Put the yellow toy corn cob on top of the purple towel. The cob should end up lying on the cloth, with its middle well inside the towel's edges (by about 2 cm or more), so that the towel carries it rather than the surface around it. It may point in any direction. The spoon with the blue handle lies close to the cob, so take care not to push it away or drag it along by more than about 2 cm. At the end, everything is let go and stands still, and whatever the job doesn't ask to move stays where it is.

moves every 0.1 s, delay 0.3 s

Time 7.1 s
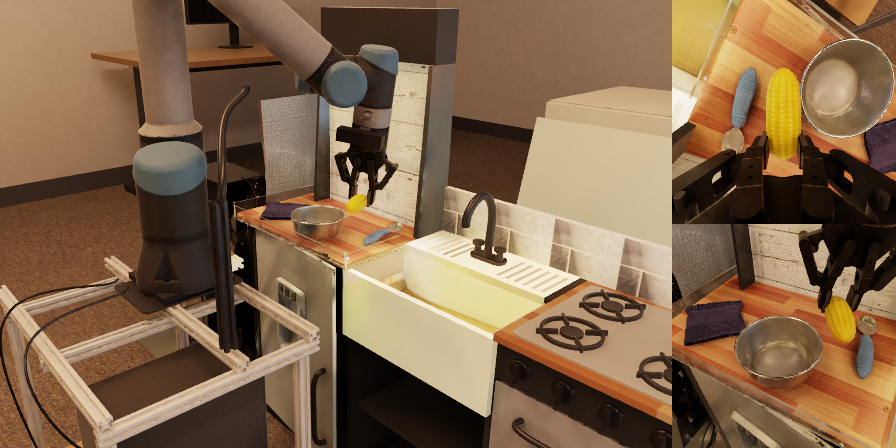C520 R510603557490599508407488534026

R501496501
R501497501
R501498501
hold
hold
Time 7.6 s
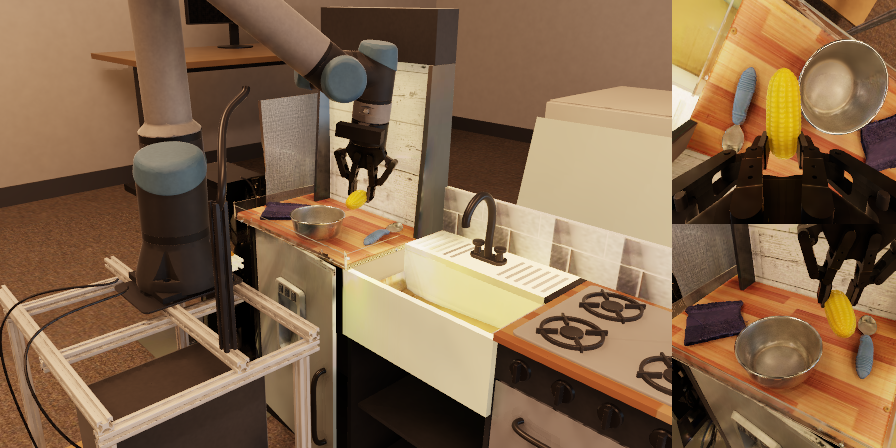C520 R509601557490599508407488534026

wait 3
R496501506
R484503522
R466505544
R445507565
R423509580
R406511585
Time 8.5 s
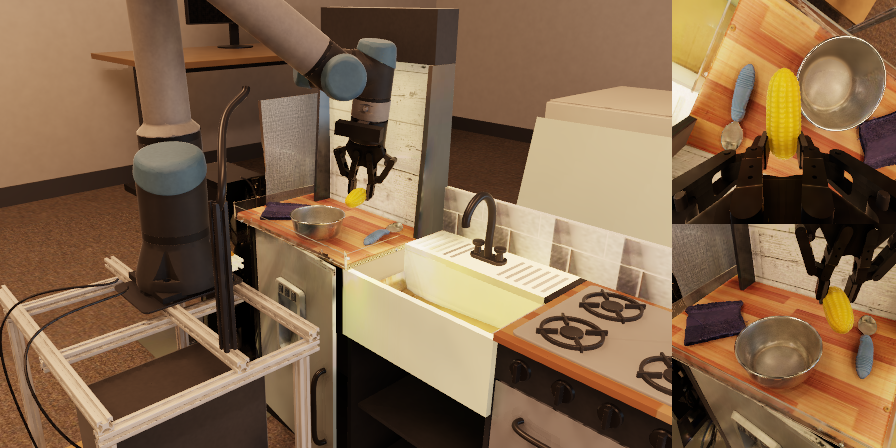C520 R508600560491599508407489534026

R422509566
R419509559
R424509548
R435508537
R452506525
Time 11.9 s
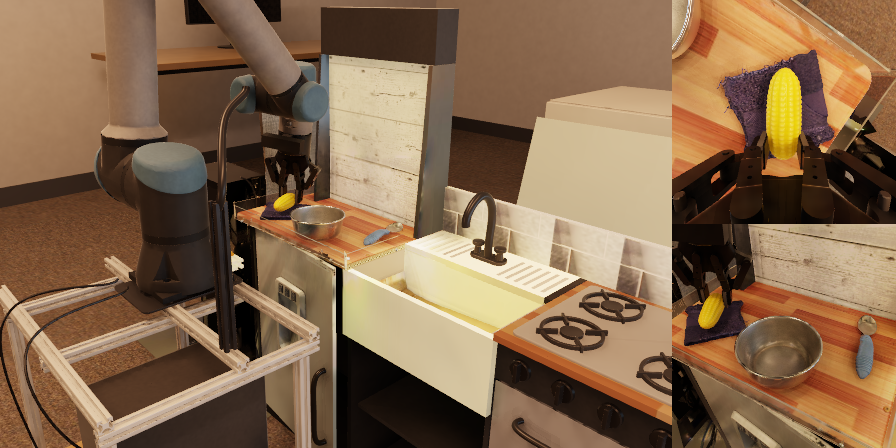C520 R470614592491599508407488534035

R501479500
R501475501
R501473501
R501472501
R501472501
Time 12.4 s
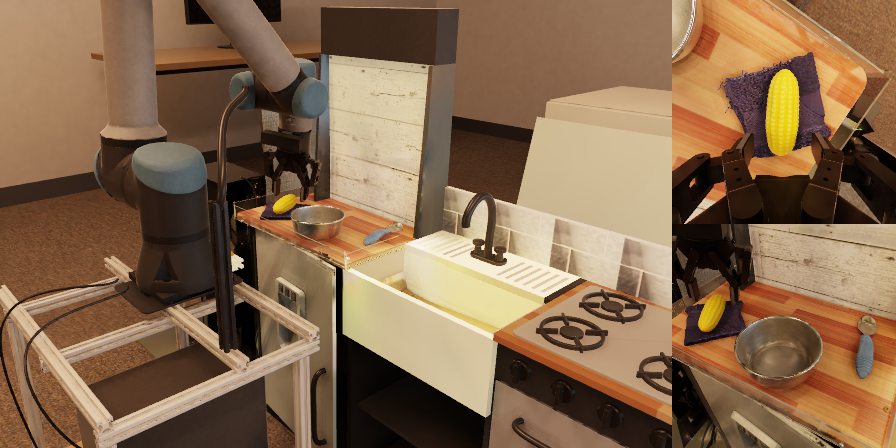C520 R469611592490599508407488534058

R501472501
R502472501
R502478501
R502484501
R501489501
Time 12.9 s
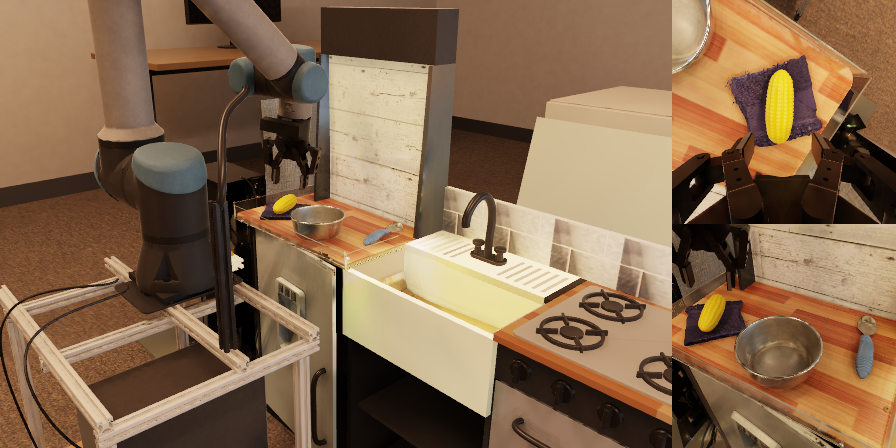C520 R469604592490599507407488534058

R501493501
R501495501
R501497501
hold
hold
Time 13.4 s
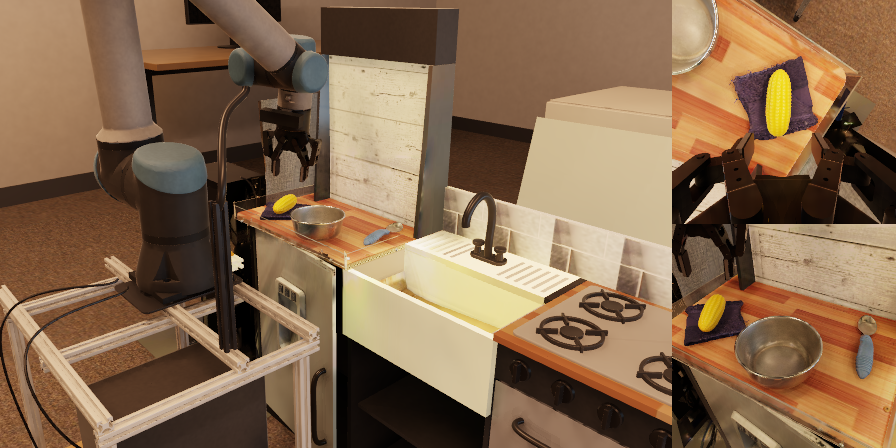C520 R470600592490599508407488534058

hold
hold
hold
hold
R500502500
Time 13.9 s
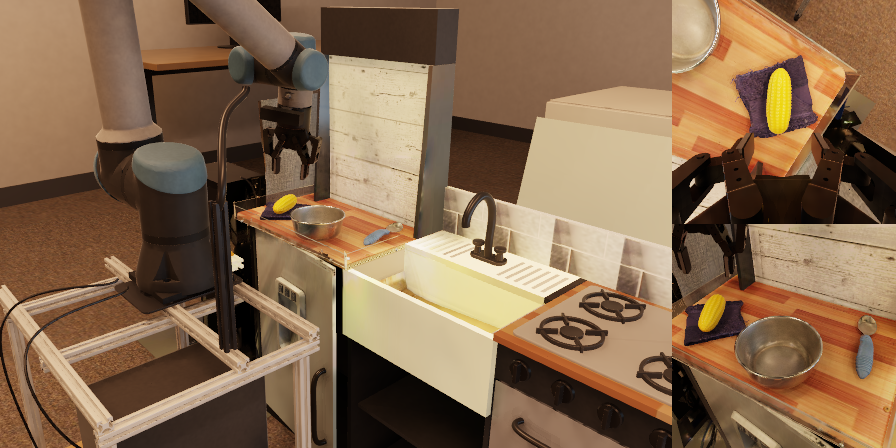C520 R470599592491599508407488534058

R499502500
R499502499
hold
hold
hold
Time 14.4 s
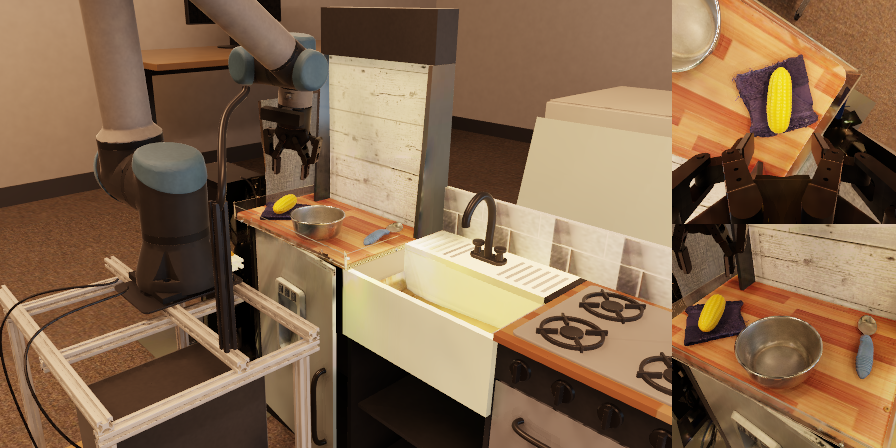C520 R470600593491599508407489534058

hold
hold
hold
hold
hold
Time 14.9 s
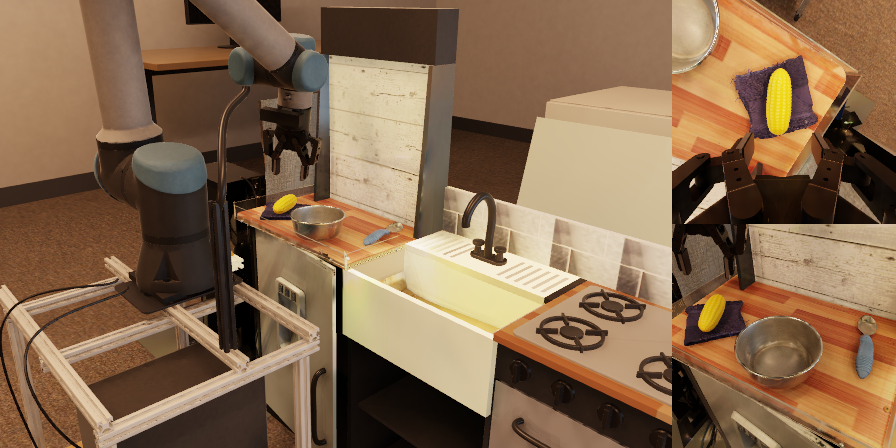C520 R470600592490599508407488534058

done
